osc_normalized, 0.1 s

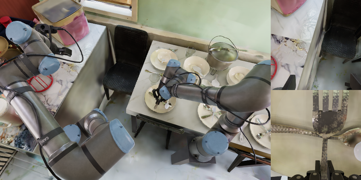R 295 -112 49, -45 20 -87, -42 -91 0, 14. L 378 448 419, 49 0 -87, 2 -100 0, 87. Camera -177 30 1049, 49 2 -87, 5 -100 0

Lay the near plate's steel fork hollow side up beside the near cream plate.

[0.001, 0.001, 0.044, 0.027, -0.036, 0.039, 0.99, 0.000, -0.091, -0.009, -0.015, -0.018, -0.059, -0.05]
